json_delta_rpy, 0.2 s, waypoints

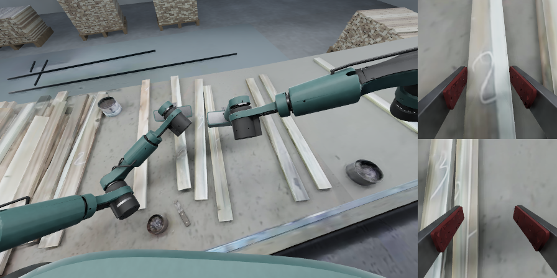R 653 -37 81, 47 7 -88, 14 -99 0, 58. L 737 195 35, 60 13 -79, 22 -98 1, 49. Base. Head 3 58. Camera 260 3 571, 54 4 -84, 4 -100 -3

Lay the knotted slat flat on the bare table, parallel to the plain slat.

{"right": {"position": {"x": -7.3, "y": 37.4, "z": -1.7}, "rotation": {"roll": 0.0, "pitch": -0.3, "yaw": 0.8}, "grip": 0.66}, "left": {"position": {"x": 0.2, "y": 0.3, "z": -10.5}, "rotation": {"roll": 0.4, "pitch": 0.0, "yaw": -0.1}, "grip": 0.05}, "head": {"pan": 0.0, "tilt": -0.1}}
